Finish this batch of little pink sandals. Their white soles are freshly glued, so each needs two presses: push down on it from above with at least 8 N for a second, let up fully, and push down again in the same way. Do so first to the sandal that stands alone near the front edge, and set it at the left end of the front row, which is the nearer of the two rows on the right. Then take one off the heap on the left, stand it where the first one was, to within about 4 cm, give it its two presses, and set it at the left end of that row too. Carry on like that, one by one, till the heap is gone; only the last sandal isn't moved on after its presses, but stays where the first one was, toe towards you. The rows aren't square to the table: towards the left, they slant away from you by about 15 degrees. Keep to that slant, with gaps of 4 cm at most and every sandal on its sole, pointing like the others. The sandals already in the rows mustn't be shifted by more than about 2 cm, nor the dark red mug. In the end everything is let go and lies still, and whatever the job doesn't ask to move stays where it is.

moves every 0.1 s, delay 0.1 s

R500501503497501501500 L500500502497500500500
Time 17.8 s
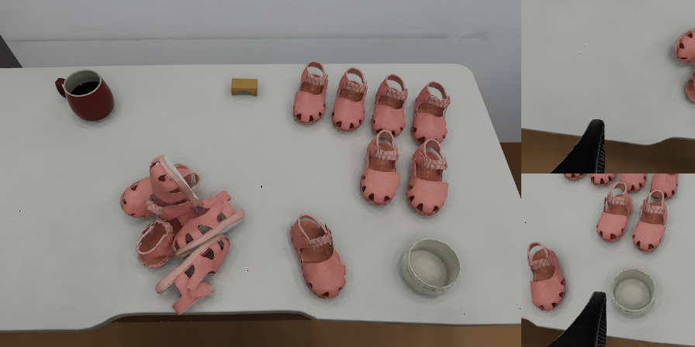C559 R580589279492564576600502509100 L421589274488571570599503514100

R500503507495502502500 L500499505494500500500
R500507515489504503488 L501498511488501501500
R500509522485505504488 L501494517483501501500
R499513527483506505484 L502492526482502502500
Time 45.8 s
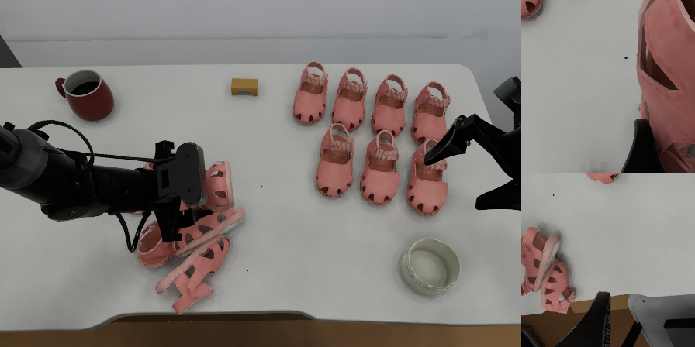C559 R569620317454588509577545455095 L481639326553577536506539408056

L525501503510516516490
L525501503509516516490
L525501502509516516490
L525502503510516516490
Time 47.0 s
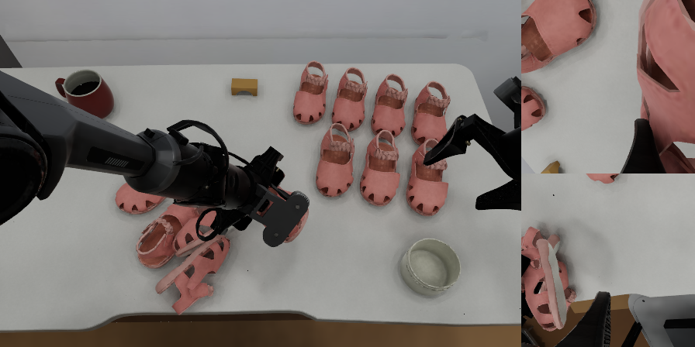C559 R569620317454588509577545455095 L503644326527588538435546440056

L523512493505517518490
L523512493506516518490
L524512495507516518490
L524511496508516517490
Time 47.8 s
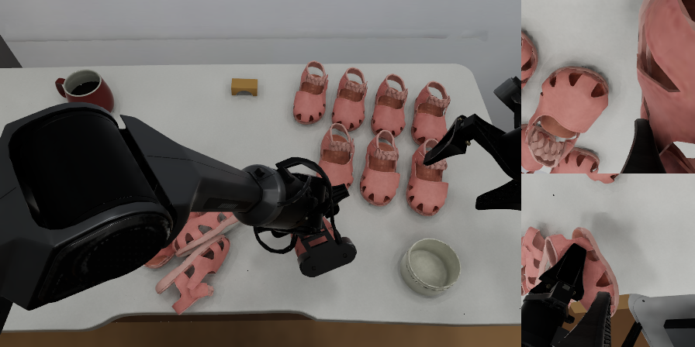C559 R569620317454588509577545455095 L518651322509589544406522476056

L523512497509517518490
L519516497507514515490
L514518498506511512490
L509516499504508508490
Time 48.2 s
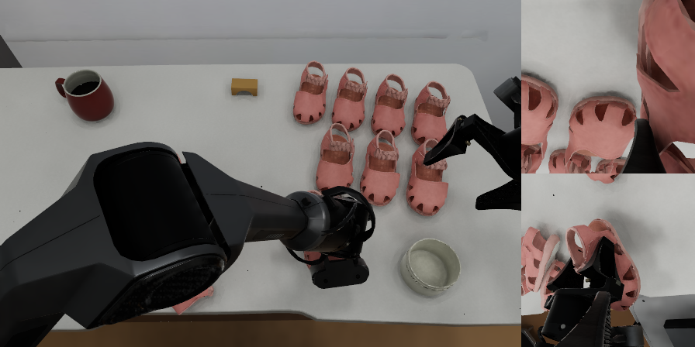C559 R569620317454588509577545455095 L525656322503587550400507494056

L505514500503505506490
L504512500502503504490
L503511500501502502490
L503510499
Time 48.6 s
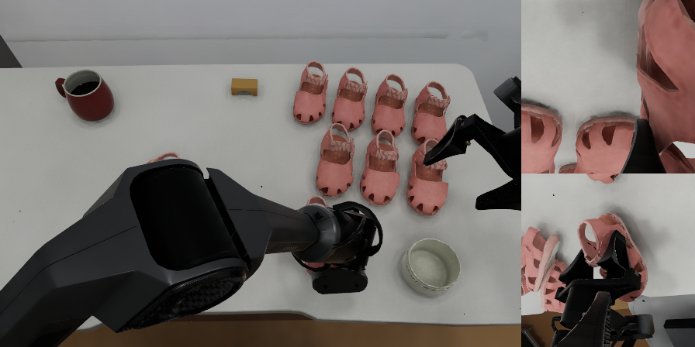C559 R569620317454588509577545455095 L526661322501586551400502499056

L503509499
L504507499
L505506499
L506506499
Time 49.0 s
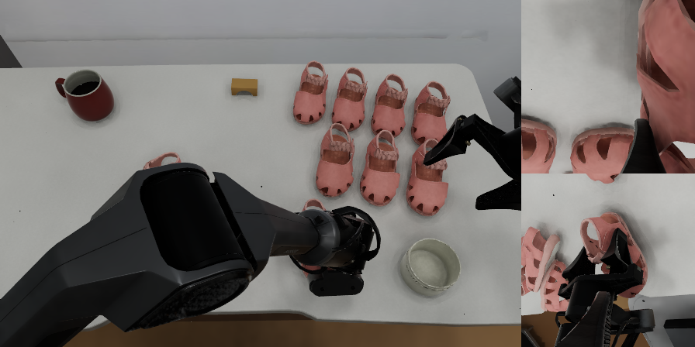C559 R569620317454588509577545455095 L525664322499586551400500499056

L506505499
L506504499
L506502499501501500524
L506502499501501500524
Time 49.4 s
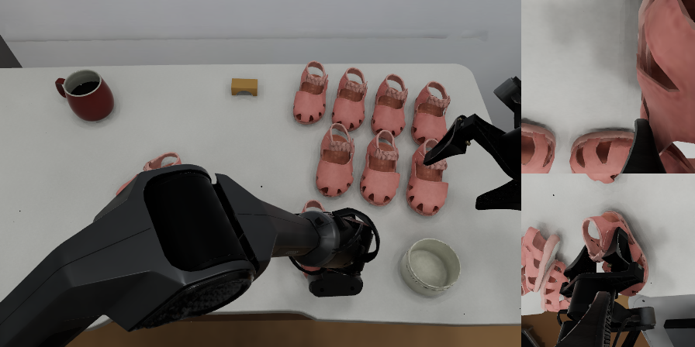C559 R569620317454588509577545455095 L525664322499586552400500499058

L506501499500501500519
L505502498
L503502498
L501502498
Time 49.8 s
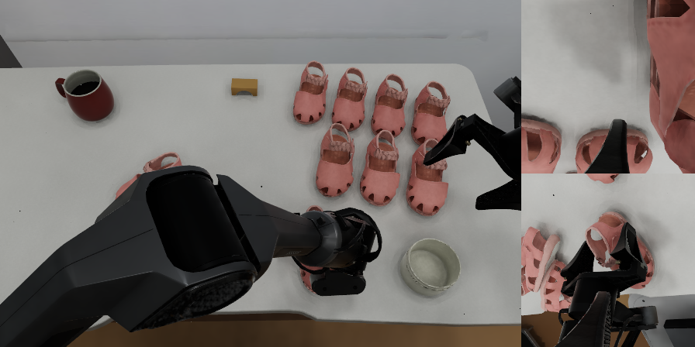C559 R569620317454588509577545455095 L526664322500585552400501499079

L501502498
L501502498
hold
hold
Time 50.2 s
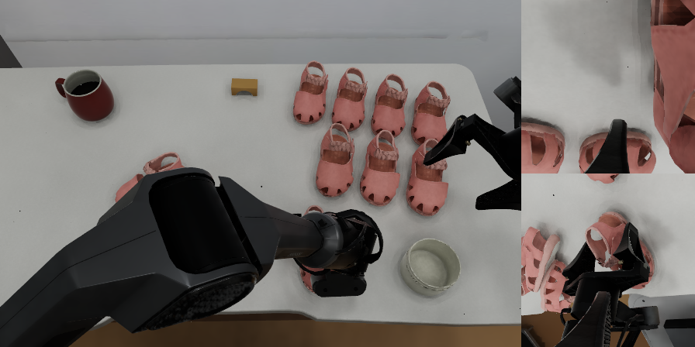C559 R569620317454588509577545455095 L527665322501585552400501500079

hold
hold
hold
hold
hold
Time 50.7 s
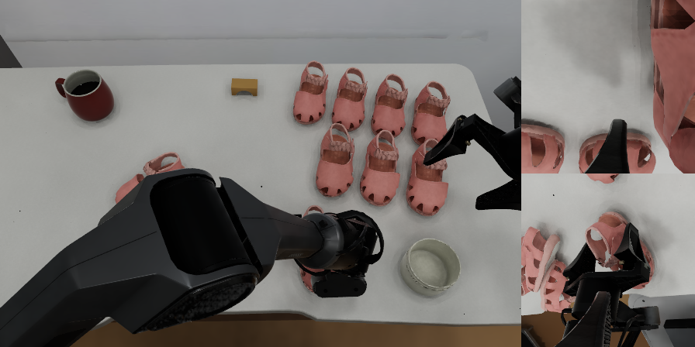C559 R569620317454588509577545455095 L527665321500586552400500500079

L500495498
L500491495
L500481488
L499470483
L497466482500498499500
L494467483500496498500
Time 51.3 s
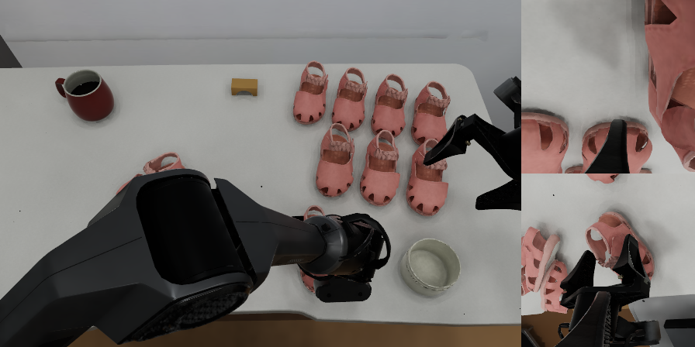C559 R569620317454588509577545455095 L527659318500585552400500500079

L489473490499490496500
L484478495498484494500
L480482500497479492500
L478484503497477491500
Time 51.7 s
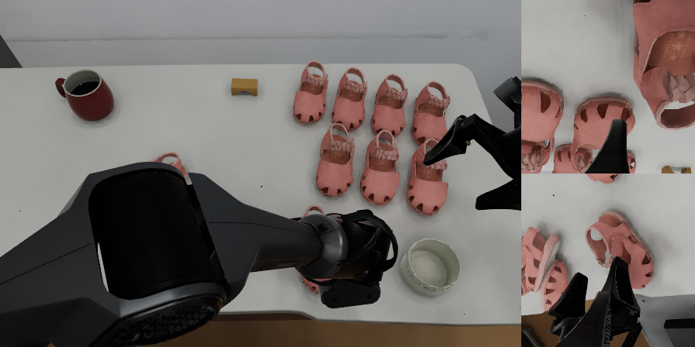C559 R569620317454588509577545455095 L525650314499586551401505490079

L477485504496477491500
L476486506496476491500
L476486506497476491500
L477486505497476490500
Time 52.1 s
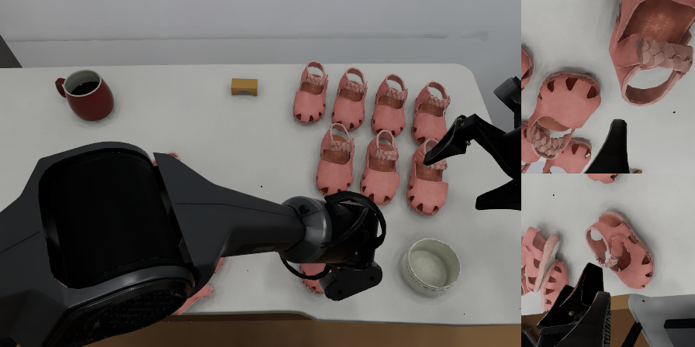C559 R569620317454588509577545455095 L519646315495588547407513466079

L477485505497476490505
L477485505497475490505
L478485505497475490500
L477485504496476491500
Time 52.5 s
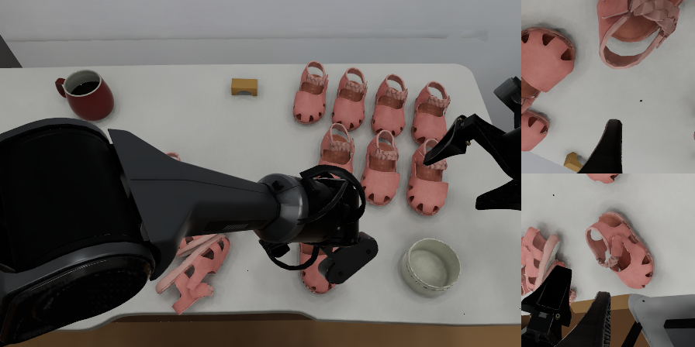C559 R569620317454588509577545455095 L513641316493590543420521443083

R496502498499499499500 L477486504496476491500
R493505497498498497500 L477486504496476491500
R485512494496495494487 L477486504497476491500
R479519491495492490487 L477485504497476490500
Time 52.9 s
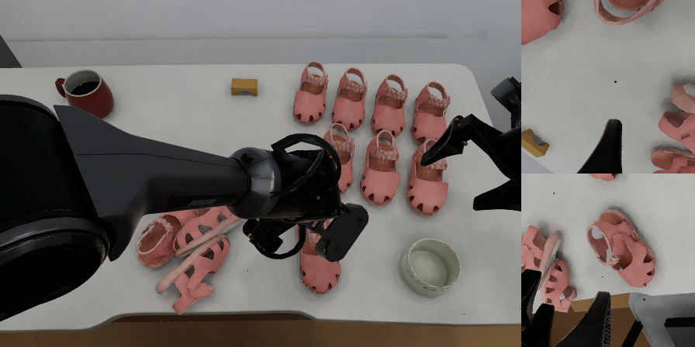C559 R567620317454589508578544455093 L507636318491592538439525424083

R475525489494490488481 L478485504497476490500
R473527488494489487487 L478486504497475490500
R473528488495489486482 L478486504497475490505
R473527489496489486488 L478486504497475491505
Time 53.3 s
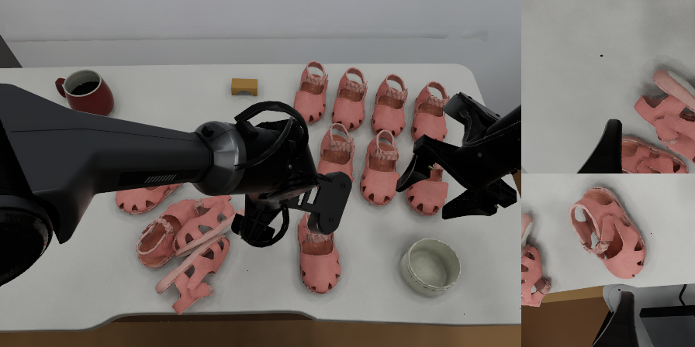C559 R558627313465593497587532463069 L501632319492594533463528411084

R473526490499489486483 L478486503497476491500
R472525492501489487487 L478486503496476491500
R471525495503489488482 L478486503496476490500
R471524496504489489487 L478486503497476490500
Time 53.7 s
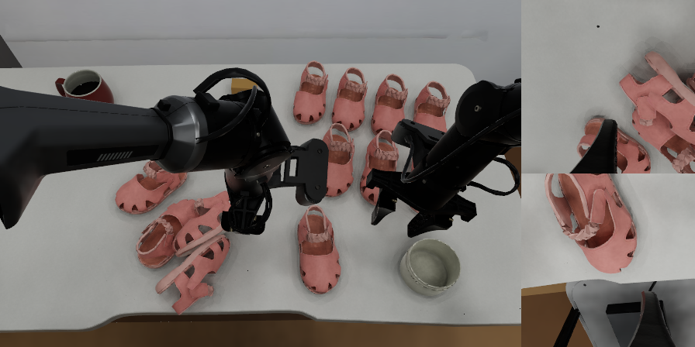C559 R549635308480597490595517474046 L495627321493596527490527404088

R470524496505489490482 L478486503497476490500
R470524496505490491487 L479487503497476491500
R469524496506490493485 L479487503497476491500
R468524496507491494490 L479486503497475491500
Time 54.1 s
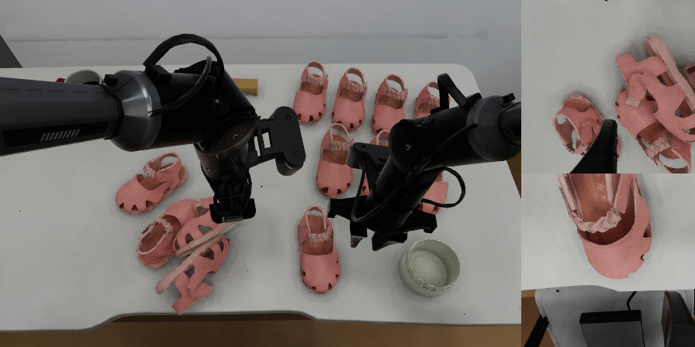C559 R540643304492599491599506487023 L489623322496597523517523404088

R468523497508491495493 L478486503497475490505
R469522497508492496500 L479486503497476490505
R475517498507494498500 L479487503497476490500
R480512500505496499500 L479486503496476490500
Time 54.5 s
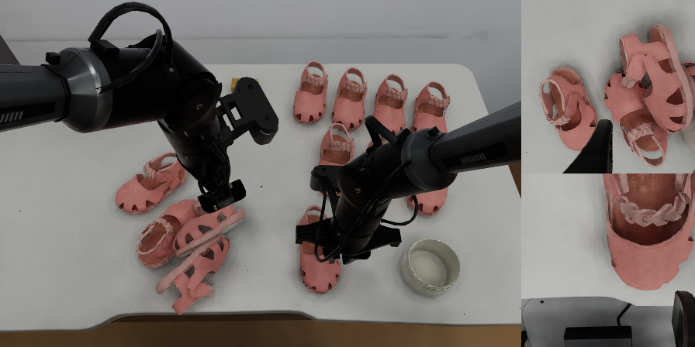C559 R532651302499600497600500496015 L483618323501598519543517411092

R487506502504497500500 L479486503496476490500
R492503503503498500500 L479486503497476491500
R495501504 L479487502497476491500
R496501503 L479487503497476491500
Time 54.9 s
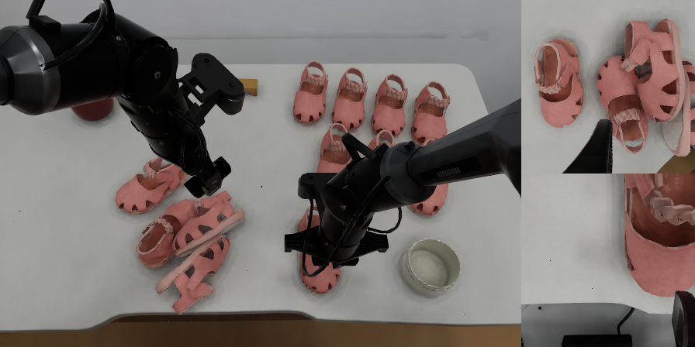C559 R529653301501600500600499498015 L476614324506599516565509425092

R496501503 L480487503497476490500
R496501503 L480486503497476490500
R496500503 L480486502497475490500
R497500502 L480486502497475491500
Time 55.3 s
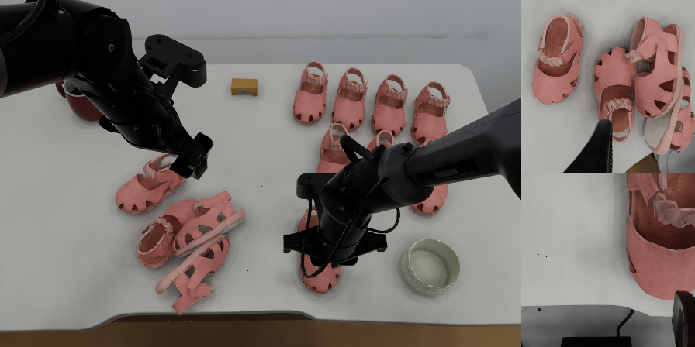C559 R529653302500600501600500499015 L470609326512598515583499444092

L480487502497476491500
L481488502497479492500
L485491502498483493500
L488493501498486494500
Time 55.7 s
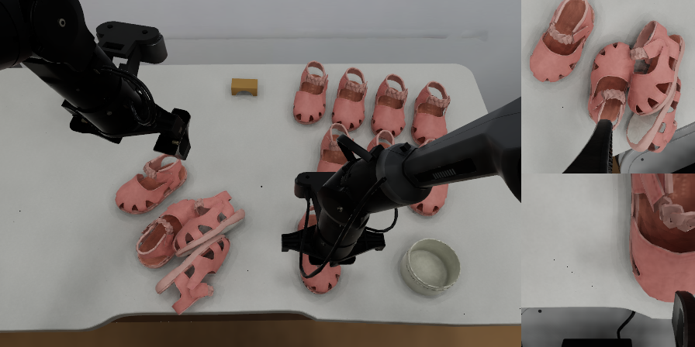C559 R528653302500600501600500500015 L464605327517597515593490465092

L490494501498487495500
L490494501499488496500
L490494501499489496500
L492494501500491496500
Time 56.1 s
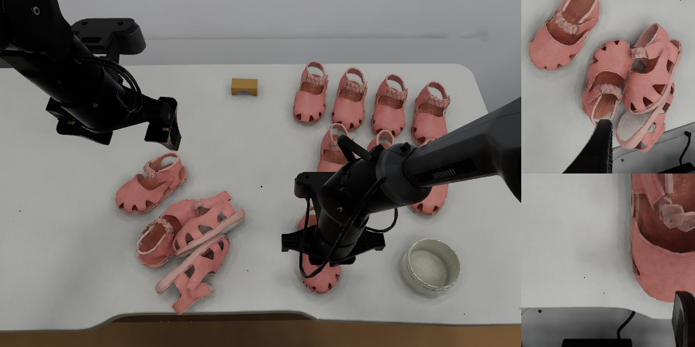C559 R528653302500600501600500500015 L461603327519597515596485477092

L492494501500491496500
L492494501499491496500
L493496500499493498500
L495498500500495499500
